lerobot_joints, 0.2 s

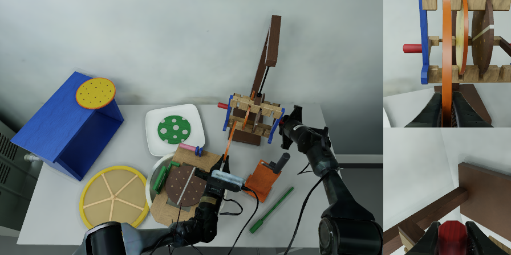R joints -5 96 -67 16 19 84, 470 -311 189, 74 3 -68, -66 23 -71, 17. L joints -70 111 -63 -61 -61 38, 318 -96 217, 94 -33 -6, -33 -94 -1, 6. Camera -2 -11 944, 51 2 -86, 0 -100 -2
{"right_j1.pos": -5.3, "right_j2.pos": 95.9, "right_j3.pos": -67.4, "right_j4.pos": 16.4, "right_j5.pos": 19.3, "right_j6.pos": 84.2, "right_grip.pos": 17, "left_j1.pos": -69.8, "left_j2.pos": 110.6, "left_j3.pos": -63.0, "left_j4.pos": -61.2, "left_j5.pos": -61.1, "left_j6.pos": 38.1, "left_grip.pos": 6}

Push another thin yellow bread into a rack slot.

{"right_j1.pos": -5.3, "right_j2.pos": 95.9, "right_j3.pos": -67.4, "right_j4.pos": 16.4, "right_j5.pos": 19.3, "right_j6.pos": 84.2, "right_grip.pos": 0, "left_j1.pos": -68.3, "left_j2.pos": 111.3, "left_j3.pos": -65.5, "left_j4.pos": -61.4, "left_j5.pos": -59.4, "left_j6.pos": 38.9, "left_grip.pos": 0}
